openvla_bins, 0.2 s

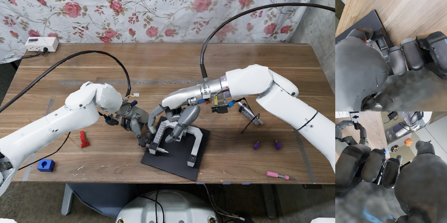R -15 63 670, -37 90 23, 74 44 -52, 39, tips -54 -129 240, -52 -178 240, -18 -133 140, 0 -134 138, 15 -145 126. L -84 120 882, 4 97 25, 11 -25 96, 13, tips -57 153 215, -59 176 217, -27 150 121, -12 153 121, 8 162 108. Camera 866, 0 -55 -84

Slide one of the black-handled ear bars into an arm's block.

128 128 128 128 128 128 112 128 128 128 128 128 128 128 128 128 128 128 128 128 128 128 129 127 128 128 128 128 78 128 128 128 128 128 128 128 128 128 128 128 128 128 128 128
